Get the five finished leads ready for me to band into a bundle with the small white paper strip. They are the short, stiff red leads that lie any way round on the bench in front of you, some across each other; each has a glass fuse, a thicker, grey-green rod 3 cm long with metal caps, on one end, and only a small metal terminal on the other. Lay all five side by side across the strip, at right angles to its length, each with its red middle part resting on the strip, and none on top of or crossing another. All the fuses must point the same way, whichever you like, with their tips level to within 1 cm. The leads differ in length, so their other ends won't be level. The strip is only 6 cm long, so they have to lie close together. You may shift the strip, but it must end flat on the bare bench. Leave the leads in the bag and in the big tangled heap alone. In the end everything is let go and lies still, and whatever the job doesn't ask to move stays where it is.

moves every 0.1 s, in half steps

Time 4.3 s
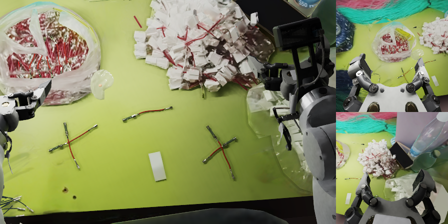C578 R553706326480554582597499525121e576706204 L433707311504559580600501494121e434701189

L503502494496508500460
L505502486492516501460
L506512472477534506460
L512522459465552509460
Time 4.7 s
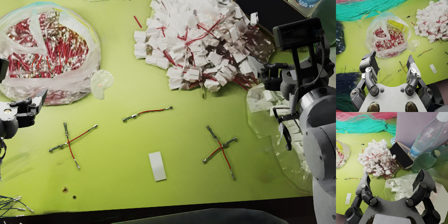C578 R553706326480554582597499525121e576706204 L436710306519570569596501473072e426699192

L506540454458560518460
L506558450454564526460e354436557
L513580449451566534470e328400565
L501600442450568548483
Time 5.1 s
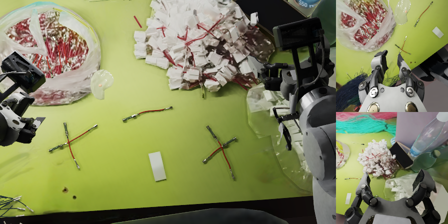C578 R553706326480554582597499525121e576706204 L440724294527592529573501431023e402687204

L505608444457564550494
L506606452466558549500
L507580466477542536500e489452579
L500550480486528527500e499468556
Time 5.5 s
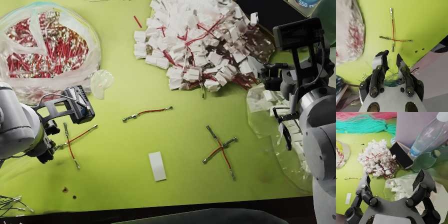C578 R553706326480554582597499525121e576706204 L441743285504600502544500410020e394675220

L496520496495512514500
L500506500
hold
hold
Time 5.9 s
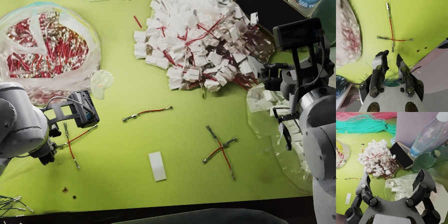C578 R553706326480554582597499525121e576706204 L441745285500600500540500409020e394673223

hold
L500508500
L500516500
L500526496
L503532494e493482513
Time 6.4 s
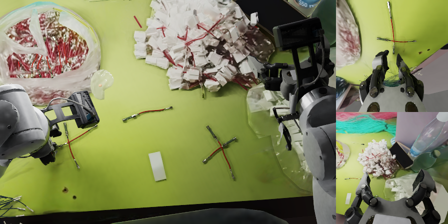C578 R553706326480554582597499525121e576706204 L441749285501600501541500409020e394674223

L502532496e490476517
L492526499
L496518502
L500514500
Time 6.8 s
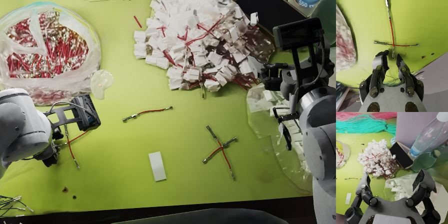C578 R553706326480554582597499525121e576706204 L440753285500600501541501409020e393671225

L502510498e495484514
L502506498e493478515
L498504496498502502481
L498504496498500500481
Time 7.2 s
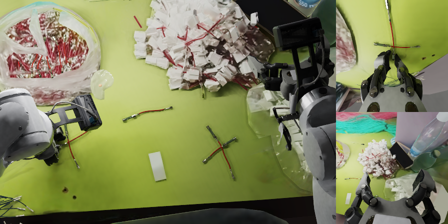C578 R553706326480554582597499525121e576706204 L441754285500600501540501408007e393669227

L498504496498500500492
L500502496
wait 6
L500484498
L500468498
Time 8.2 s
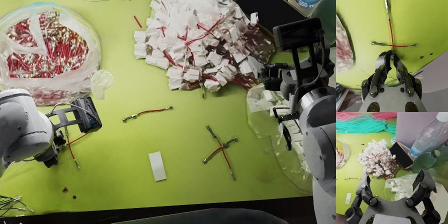C578 R553706326480554582597499525121e576706204 L441754283500600499540499408004e392669227

L514460503504502500498
L528462502504504500498e494476518
L567476490502510498498e511486533
L592488484502514500498
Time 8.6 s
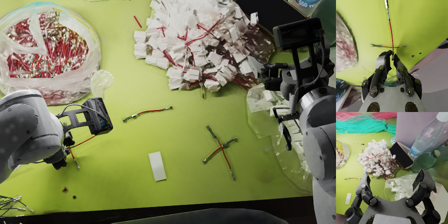C578 R553706326480554582597499525121e576706204 L449748281499600499537500407004e394666231

L633494474502520498498
L651496469502522498498
L641502468502520498498e575514561
L621506475502518498498e571502557
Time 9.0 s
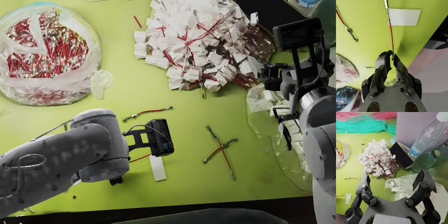C578 R553706326480554582597499525121e576706204 L477749274500600500525500403004e407671241

L573506488502514500498
L549504494502508500498
L520502502e514488519
L510498503e505484514
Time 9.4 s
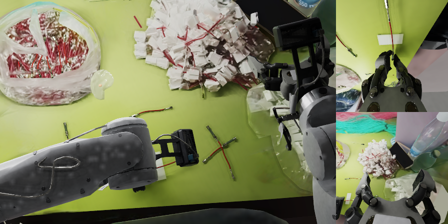C578 R553706326480554582597499525121e576706204 L485750272500600500520500402004e414671246

L499496510
L501496506
L504496504
L504496504
L504496504
L502498502
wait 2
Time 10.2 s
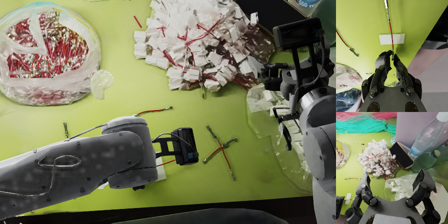C578 R553706326480554582597499525121e576706204 L485750273500600500520500402004e414670246

hold
L500510500
L500520500
L498522496e503484512
L499518494e502476518
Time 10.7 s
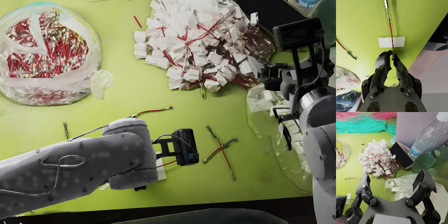C578 R553706326480554582597499525121e576706204 L486753273501600500520500402004e414669247

L496508502
L496506502
L498504498498502500514
L498502498498502500506e499488508
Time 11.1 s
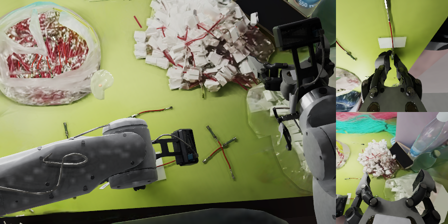C578 R553706326480554582597499525121e576706204 L486754273501600500519500402008e414668249

Le501488508
hold
hold
hold
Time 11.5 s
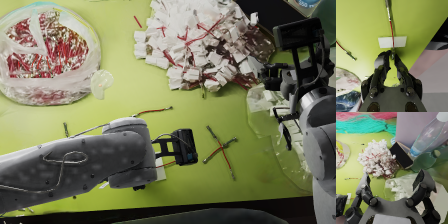C578 R553706326480554582597499525121e576706204 L485754273500600500519500402008e414667249

hold
hold
hold
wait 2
L500486500
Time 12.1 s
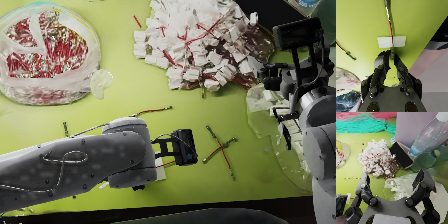C578 R553706326480554582597499525121e576706204 L485754273500600500519500402008e414666250

L500470500
L497466516502496500500
L493470532502494500500e498462522
L486482567500488500508e506458527
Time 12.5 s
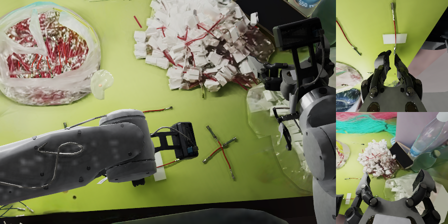C578 R553706326480554582597499525121e576706204 L485748276501600499522499402009e414662252

L477492600502484502508
L474496610502480500506
L479496605502480500500
L485498577502484500500
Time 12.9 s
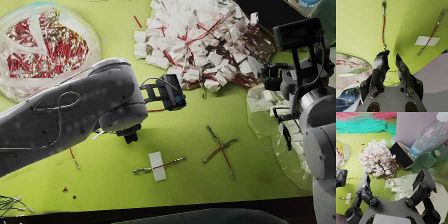C578 R553706326480554582597499525121e576706204 L480747297500600500534500406015e418658256

L494498550500490500500
L498500522e509486509
L499498508e501486506
hold
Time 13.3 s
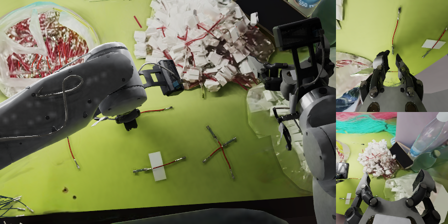C578 R553706326480554582597499525121e576706204 L480747301500600500537500407015e421657257

hold
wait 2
L498512498
L496524496
L496530496
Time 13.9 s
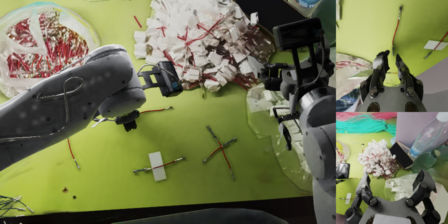C578 R553706326480554582597499525121e576706204 L479750301500600500537500407015e421658257

L498528496
L500522498
L498516498
L500510498
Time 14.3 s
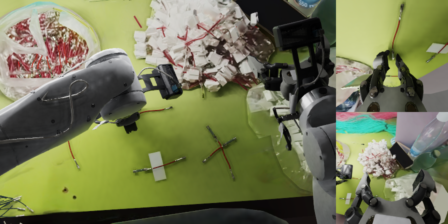C578 R553706326480554582597499525121e576706204 L479753301500600500537500407016e422659257

L500508498
L500504498500500500485e502492504
L500504498500500500485e500490504
L498502498500500500494
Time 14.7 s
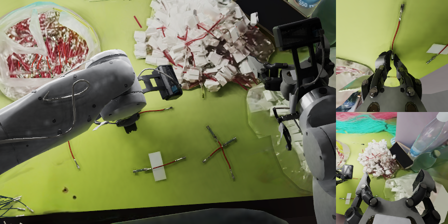C578 R553706326480554582597499525121e576706204 L479754301500600500537500407004e423658257

L500500500
hold
hold
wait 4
L500484500
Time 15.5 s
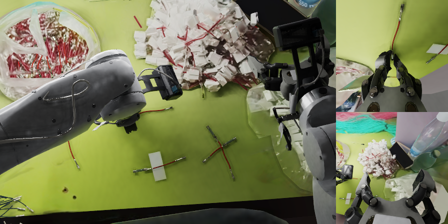C578 R553706326480554582597499525121e576706204 L479754300500600500537500407004e422658257

L500468500
L503464486
L508468473
L516482429
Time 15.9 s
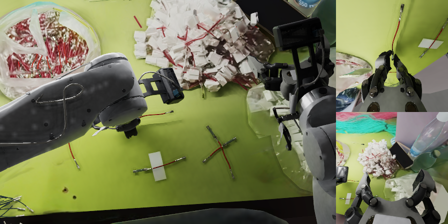C578 R553706326480554582597499525121e576706204 L480748295500600500538500408004e419656257

L523492400
L527506380
L527512378
L518512409e494504495
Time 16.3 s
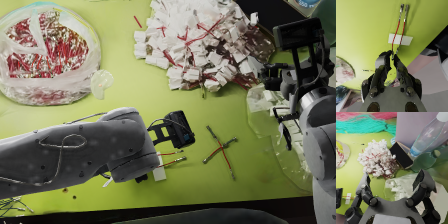C578 R553706326480554582597499525121e576706204 L486749274500600500538500408004e414658254

L511510443e502496502
L504502480
L505500492
L502498500
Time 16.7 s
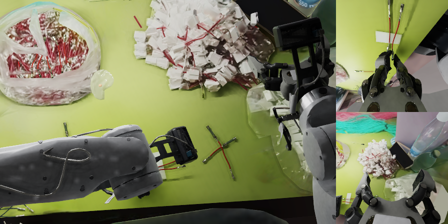C578 R553706326480554582597499525121e576706204 L486750269500600500538500407004e414658254

hold
L502508500502502500497
L502518500
L500518498
L500514498
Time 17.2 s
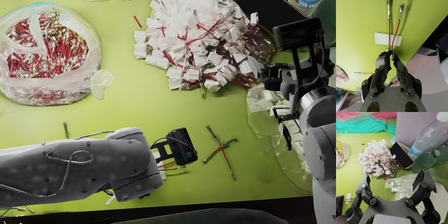C578 R553706326480554582597499525121e576706204 L486752269500600501537501407004e415658254

L502510500
L502506500e507490507
L500502500500502500514e505488508
L498500502500502500506
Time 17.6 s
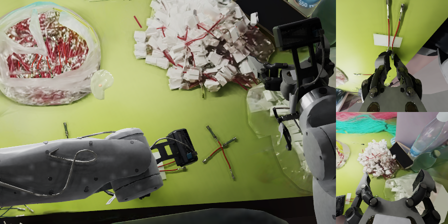C578 R553706326480554582597499525121e576706204 L486753269500600500536500407008e416658255

hold
hold
hold
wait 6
L500484500
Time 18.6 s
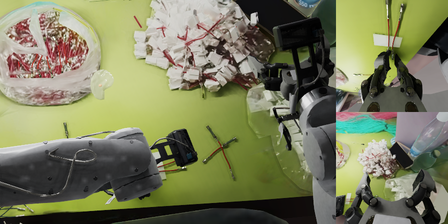C578 R553706326480554582597499525121e576706204 L486753268500600500536500407009e416657255

L500470500
L511468509502508500500
L521472514502518500500
L544482528500540500508
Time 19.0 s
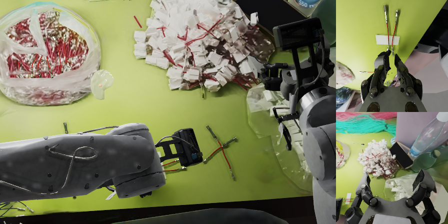C578 R553706326480554582597499525121e576706204 L489748270500600500525499403010e418654257

L561492542500558500508
L579496557502576500506
L591500566502590500500
L596498571504592500500
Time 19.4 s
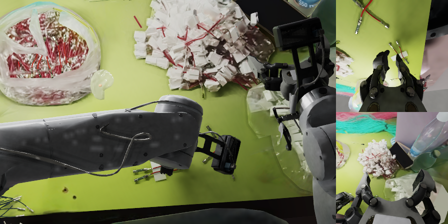C578 R553706326480554582597499525121e576706204 L505747281501600498466499406016e436651263

L594498571504592500500
L583498562504578500500
L570500552502564500500
L547502532500544500500
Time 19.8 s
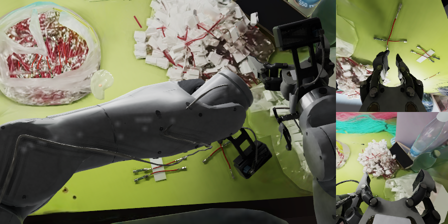C578 R553706326480554582597499525121e576706204 L522748290503600497424500435016e457648263

L525496534505536507500e585444491
L506494529507516507500e545472492
L499498512504504502500
L498500504
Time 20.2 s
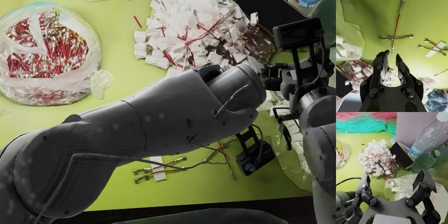C578 R553706326480554582597499525121e576706204 L524747294501600499417500444016e466642262

hold
hold
hold
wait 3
L498512500
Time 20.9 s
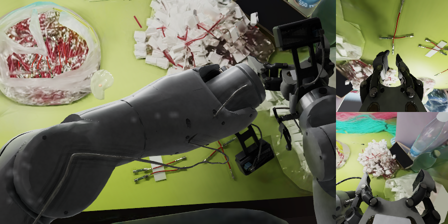C578 R553706326480554582597499525121e576706204 L523747294501600499417500444016e466642262

L494524497
L497530494
L501528494
L502522496
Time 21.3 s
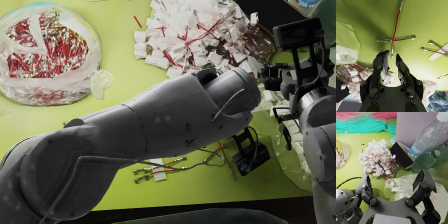C578 R553706326480554582597499525121e576706204 L522752294501600500417500445016e467645261

L502516496
L502510498e512498495
L502506498e512494497
L500502500502500502484
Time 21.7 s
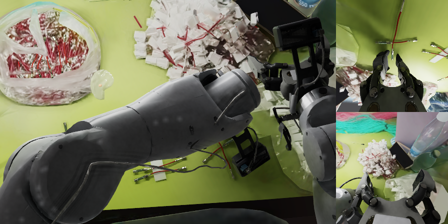C578 R553706326480554582597499525121e576706204 L523754294501600500417500444012e468645261

L498502498500500502484
L500502496500500500493
hold
hold
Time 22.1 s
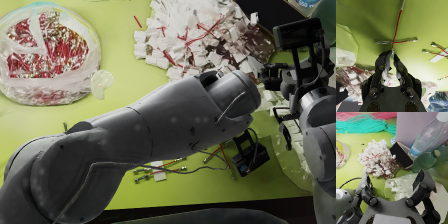C578 R553706326480554582597499525121e576706204 L523754294500600500417500445004e468645261

hold
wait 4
L500484498
L500468498
L492464499500492500498
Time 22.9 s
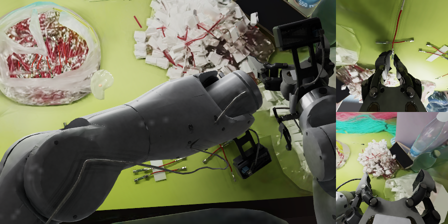C578 R553706326480554582597499525121e576706204 L523751293500600499418500443004e466642262

L480468494502482500498
L460480476502458500498
L443490461500440500498
L419496443498422502498
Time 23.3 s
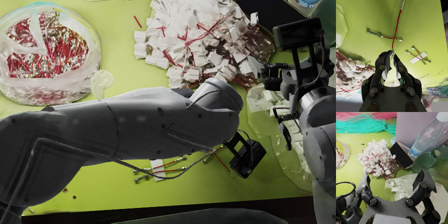C578 R553706326480554582597499525121e576706204 L514748286501600500444501417004e454638265

L407496434498410502498
L400496427498406502498e375510501
L404496425498406500498e371526489
L422504429496418498498
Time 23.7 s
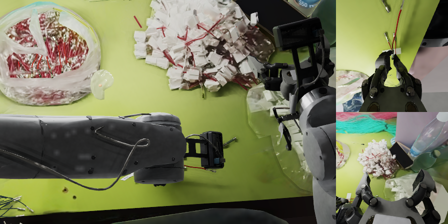C578 R553706326480554582597499525121e576706204 L495748273500600501511501401004e432639265

L433510440498432500498
L455510460498456500498
L472508473498474500498
L487504491500488500498e479514490
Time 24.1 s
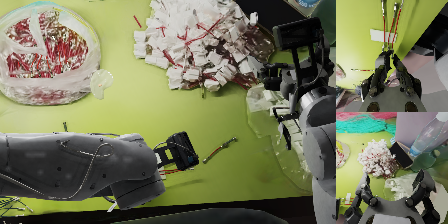C578 R553706326480554582597499525121e576706204 L487750265500600501540501408004e421642262

L496500498e489510493
hold
hold
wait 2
L500510502
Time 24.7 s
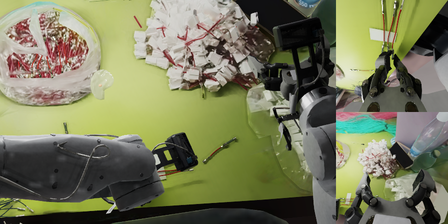C578 R553706326480554582597499525121e576706204 L486750265500600500540500409004e420643261

L500520500
L500520498
L500514498
L500508500
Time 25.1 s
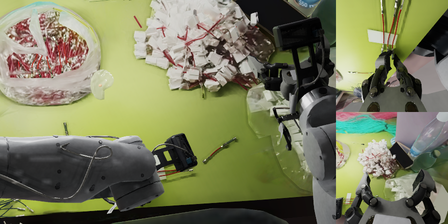C578 R553706326480554582597499525121e576706204 L486753265500600500541500409004e421645261

L500506500
L500504500500502500514
L502502500500502500506
hold
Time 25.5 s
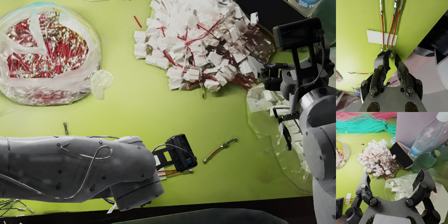C578 R553706326480554582597499525121e576706204 L486753265500600500540500408010e421645261

hold
hold
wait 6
R508500503 L500486500
R518500506 L500472500
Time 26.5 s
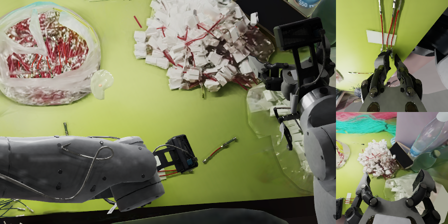C578 R553706326479554582597499525121e577706204 L487752265500600500539500408008e421645261

R537500509 L504468504500508500500
R551498515 L509472509500518500500
R545498512 L525482514500542500509
R531498509 L538490519502564498509
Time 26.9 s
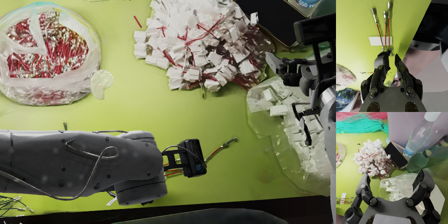C578 R561706328480554582597499525121e580705205 L490748266501600499516499401013e425641263

R516500505 L548498528502582500506e553494515
R508500505 L553500533502596500500e559498513
L561498534502600498500
L559498533502600500500
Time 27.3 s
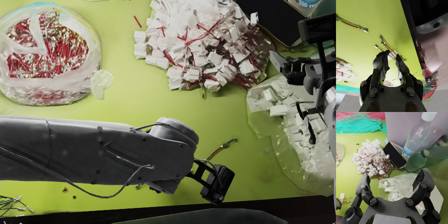C578 R562706328480554582597499525121e580705206 L501748272501600499446499416016e437639266

L557498535502600500500
L559498535502600500500e562504499
L559498533502600500500
L564500530502602500500
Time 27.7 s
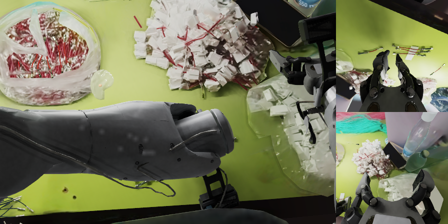C578 R562706329480554582597499525121e580705206 L513748278501600499405501470016e450638266

L563500532502612500500e618448484
L563498538502624504500e631446475
L556496543505636508500e623466467
L552496545505638510500e587512470
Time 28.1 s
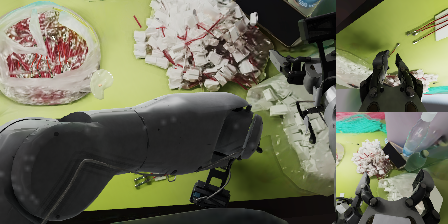C578 R562706329480554582597499525121e580705206 L526748284503600498410504544016e467634262

L541496540505612510500e544546480
L542500530502588504500
L537502513500554500500
L526502502498526498500
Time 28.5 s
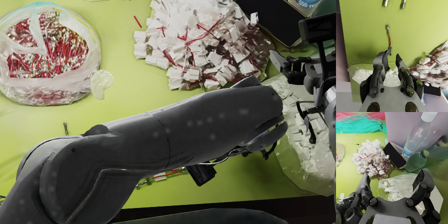C578 R562706329480554582597499525121e580705206 L533747290499600500447499585016e473642260

L514500497498512498500
L506500497
hold
hold
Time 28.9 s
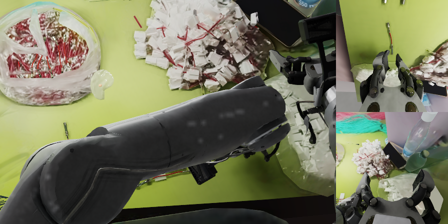C578 R562706329480554582597499525121e580705206 L534747289499600500450500586016e473645259

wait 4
L500512500
L500524500500502500500
L500528498
L502526496
